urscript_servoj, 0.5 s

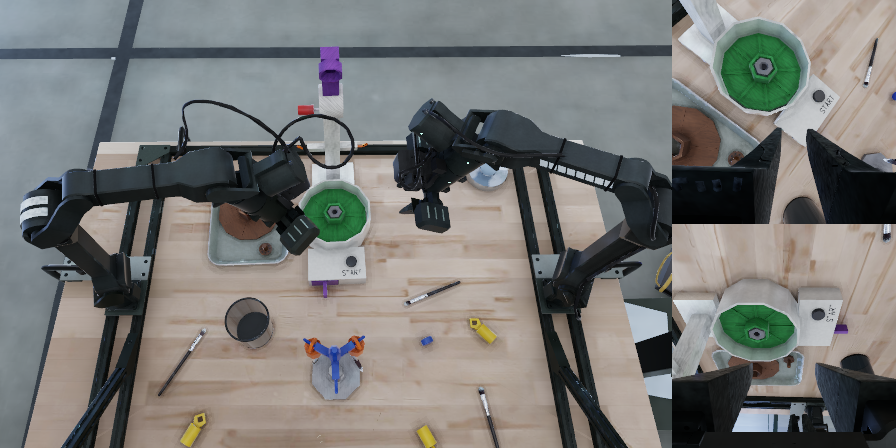R joints -26 89 83 -57 -13 -25, 131 -118 219, 0 50 -87, -100 -3 -1, 52. L joints 14 93 83 -54 -2 -25, 99 86 191, 14 -43 -89, -78 -60 16, 19. Camera -294 4 1020, 42 1 -91, 0 -100 -1
servoj([-0.4579, 1.5594, 1.4502, -0.9973, -0.2247, -0.4447]) # right
rq_move(90) # right
servoj([0.2406, 1.6228, 1.4470, -0.9370, -0.0323, -0.4405]) # left
rq_move(194) # left

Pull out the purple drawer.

rq_move(88) # right
servoj([0.1333, 1.8923, 1.6122, -1.0385, -0.0516, -0.9593]) # left
